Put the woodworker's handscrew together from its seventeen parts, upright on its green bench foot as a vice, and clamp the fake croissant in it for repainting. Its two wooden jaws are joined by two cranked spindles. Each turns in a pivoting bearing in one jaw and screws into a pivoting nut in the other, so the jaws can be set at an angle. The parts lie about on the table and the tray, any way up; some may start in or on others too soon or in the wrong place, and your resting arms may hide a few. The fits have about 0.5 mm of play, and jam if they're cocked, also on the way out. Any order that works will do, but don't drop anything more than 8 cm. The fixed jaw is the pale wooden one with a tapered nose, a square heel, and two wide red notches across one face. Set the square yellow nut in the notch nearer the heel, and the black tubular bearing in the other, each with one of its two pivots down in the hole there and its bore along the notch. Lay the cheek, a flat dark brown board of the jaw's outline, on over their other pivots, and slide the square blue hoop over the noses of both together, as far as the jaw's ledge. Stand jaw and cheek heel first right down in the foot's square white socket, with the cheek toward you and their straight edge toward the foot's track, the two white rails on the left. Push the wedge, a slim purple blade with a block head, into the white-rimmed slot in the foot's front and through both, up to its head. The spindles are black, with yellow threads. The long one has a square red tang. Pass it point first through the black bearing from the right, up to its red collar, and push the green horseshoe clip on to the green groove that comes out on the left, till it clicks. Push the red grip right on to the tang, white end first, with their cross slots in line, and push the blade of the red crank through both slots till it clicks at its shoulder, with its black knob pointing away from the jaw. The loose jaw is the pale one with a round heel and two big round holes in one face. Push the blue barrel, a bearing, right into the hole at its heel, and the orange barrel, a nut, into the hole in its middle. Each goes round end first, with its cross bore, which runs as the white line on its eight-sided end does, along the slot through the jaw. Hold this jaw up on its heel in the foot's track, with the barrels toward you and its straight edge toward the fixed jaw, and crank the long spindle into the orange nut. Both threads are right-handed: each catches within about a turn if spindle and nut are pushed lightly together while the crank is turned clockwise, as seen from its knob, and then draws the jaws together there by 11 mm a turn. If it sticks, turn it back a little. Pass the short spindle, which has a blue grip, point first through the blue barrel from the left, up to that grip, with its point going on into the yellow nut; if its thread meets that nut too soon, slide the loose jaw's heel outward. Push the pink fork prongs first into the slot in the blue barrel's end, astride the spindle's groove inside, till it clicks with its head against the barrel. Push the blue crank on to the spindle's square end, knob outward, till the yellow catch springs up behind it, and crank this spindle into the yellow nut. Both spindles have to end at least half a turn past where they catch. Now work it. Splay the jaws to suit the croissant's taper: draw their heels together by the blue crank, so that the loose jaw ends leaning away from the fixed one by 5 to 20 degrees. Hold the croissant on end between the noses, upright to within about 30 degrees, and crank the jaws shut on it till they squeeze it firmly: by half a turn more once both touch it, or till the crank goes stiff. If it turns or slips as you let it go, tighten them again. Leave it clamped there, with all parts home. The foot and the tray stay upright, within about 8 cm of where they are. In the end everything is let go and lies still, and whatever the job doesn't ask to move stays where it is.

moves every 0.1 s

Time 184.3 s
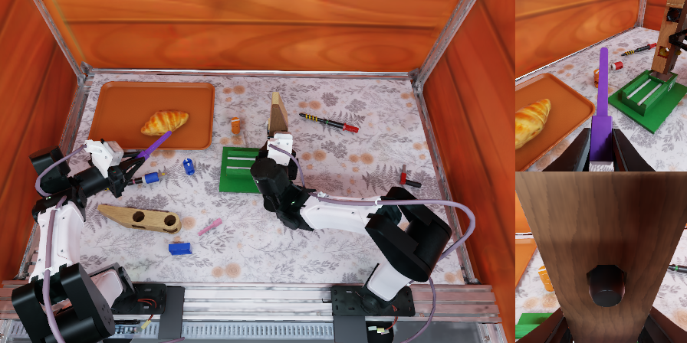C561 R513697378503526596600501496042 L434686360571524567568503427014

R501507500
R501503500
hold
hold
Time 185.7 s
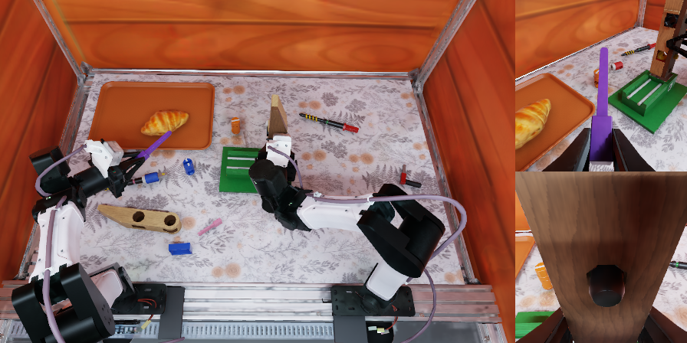C561 R513700379505526596600501495042 L434686360571524567568503427014

R501504498
R501504498
R501504498
R500502498
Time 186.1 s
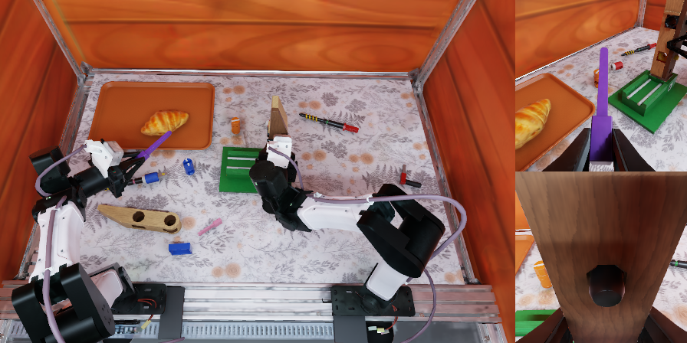C561 R514701378505526596600501495042 L434686360571524567568503427014

hold
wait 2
R499501499500499500500
R499502499
R499502500
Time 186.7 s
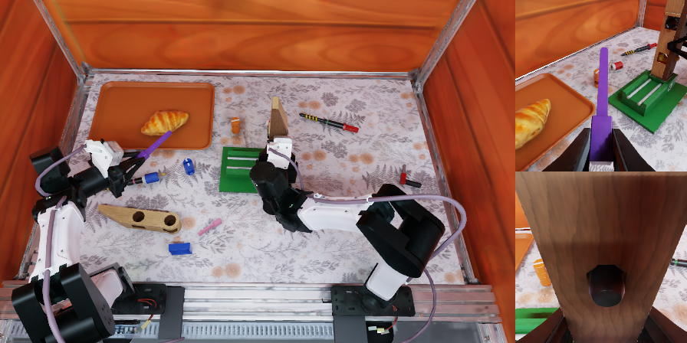C561 R514701378505526596600501495042 L434686360571524567568503427014

hold
hold
hold
hold
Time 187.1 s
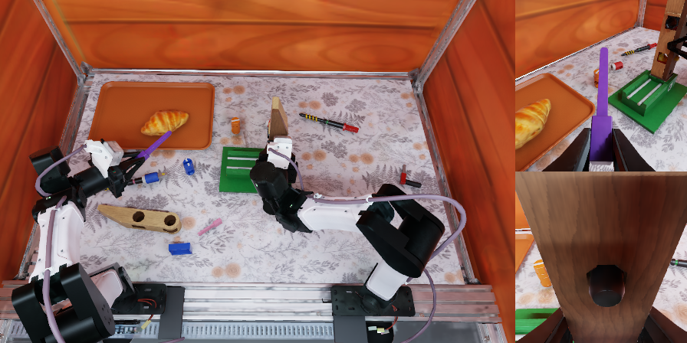C561 R514701378504526596600501495042 L434686360571524567568503427014

hold
hold
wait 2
R499503500
R499506500
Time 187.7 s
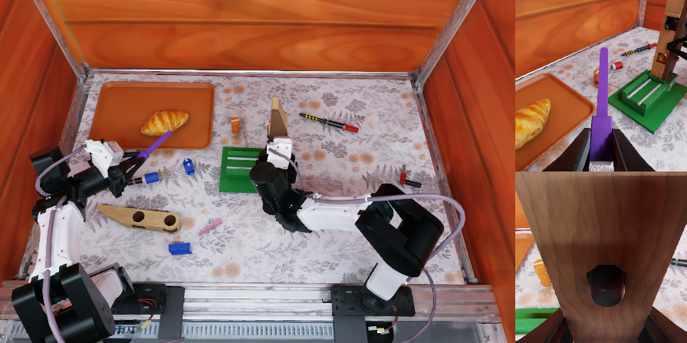C561 R514701378504526596600501495042 L434686360571524567568503427014

R499509500
R499509500
R499508500
R499508500498498499500
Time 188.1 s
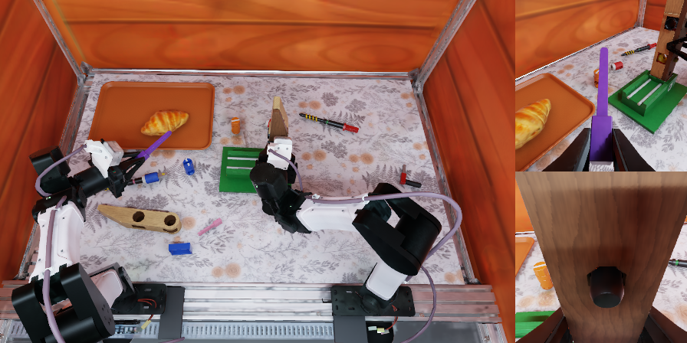C561 R514701378505524597600503494042 L434686360571524567568503427014

R499508499498498498500
R499508499498498498500
R499508499498498498500
R498508500498498498500
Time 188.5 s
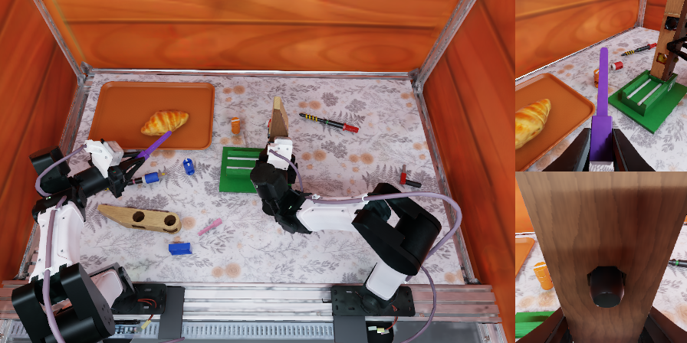C561 R514701378505524597600503494042 L434686360571524567568503427014

R498508500498498498500
R499508500498498498500
R499508499497498498500
R500507499497499498500
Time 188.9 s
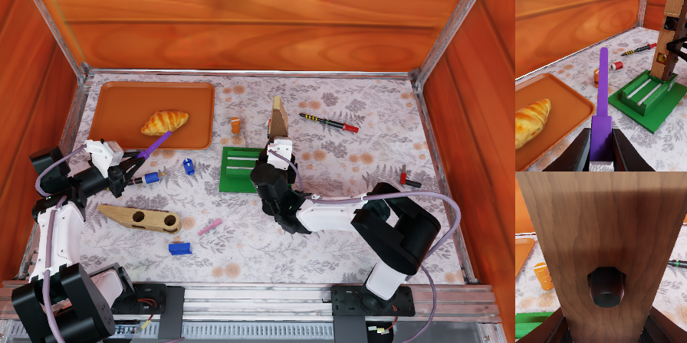C561 R514701378505523597600503494042 L434686360571524567568503427014

R500506499498499498500
R500504498499500498500
R499503498500499498500
R499502498
R498503499500497498500
R498503500500496498500
R498503500500496498500
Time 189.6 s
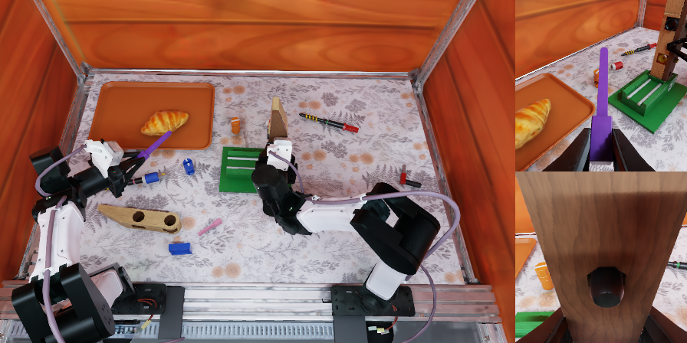C561 R513702378504523597600502495042 L434686360571524567568503427014

R499503501499497499500
R499503501499499499500
R499504501499501500500
R500504500
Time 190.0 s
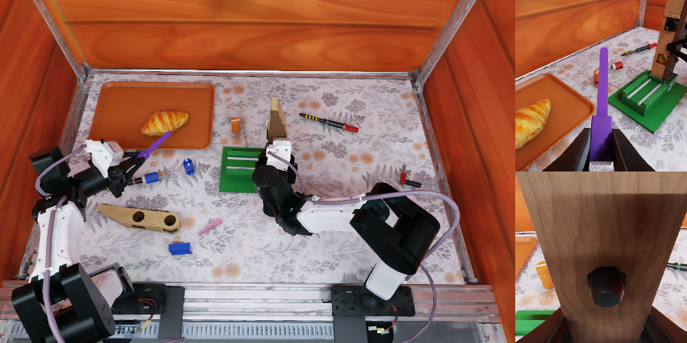C561 R513702378503522597600501497042 L434686360571524567568503427014

R500504499
R501505499499500500500
R501505499499499500500
R501506500
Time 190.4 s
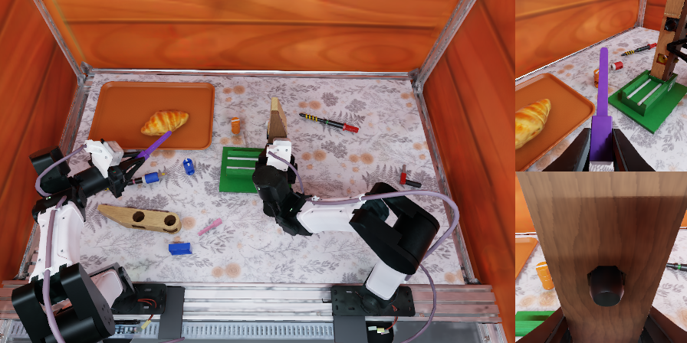C561 R513702378503522598600501497042 L434686360571524567568503427014

R500506500499498500500
R499506500
R499506500498500499500
R498506500
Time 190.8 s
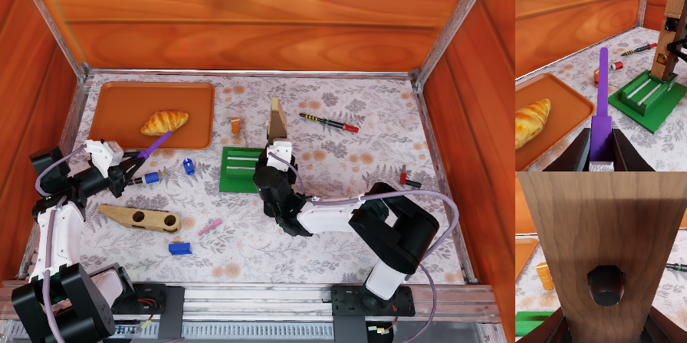C561 R513702378503521598600502497042 L434686360571524567568503427014

R499506500
R500506501
R500506501
R500506501
R500506501
R500506501
R499506500
R500509499497500498500
R501511498496501497500
R502512498496501496500
R503514497496501495500
R503513498497501495500
R503512499497500496500
R502510499497499497500
R500509499497498499500
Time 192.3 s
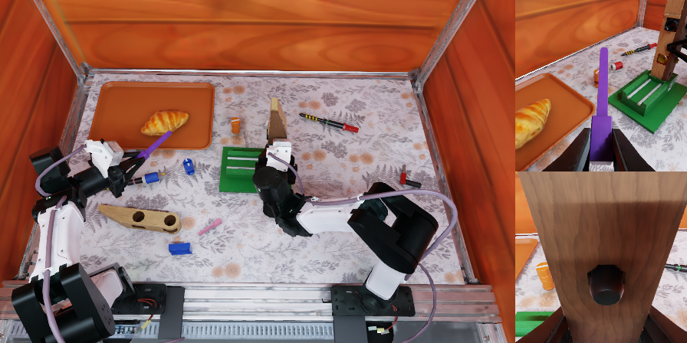C561 R513702378503521598600501497042 L434686360571524567568503427014

R497509498497497500500
R494509497497497500500
R494510497497497500500
R494512497497498500500
R496514497496498499500
R498515496496498497500
R500516497495498497500
R501516497496498496500
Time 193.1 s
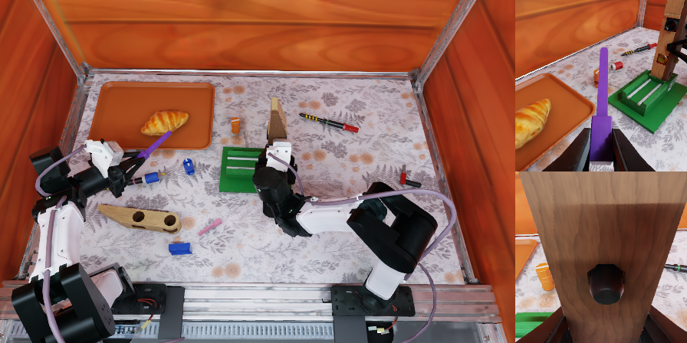C561 R513702378503520598600501496042 L434686360571524567568503427014

R501515498496498497500
R501514498496498497500
R500513499496498498500
R499513499496498498500
R498513498496498498500
R498513498496498498500
R499513498496498498500
R499513499496498498500
R499513499496498498500
R499513499496498498500
R499513498496498498500
R499513498496498498500
R500512498497499498500
R501511497497499498500
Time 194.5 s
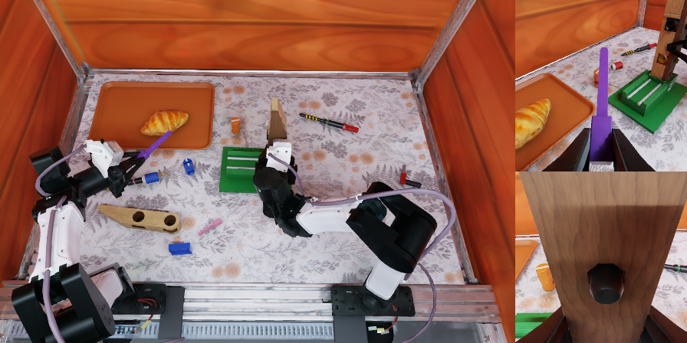C561 R513702378503520598600501496042 L434686360571524567568503427014

R503510497497500497500
R504510496498501497500
R505511496497501496500
R505511496497502496500
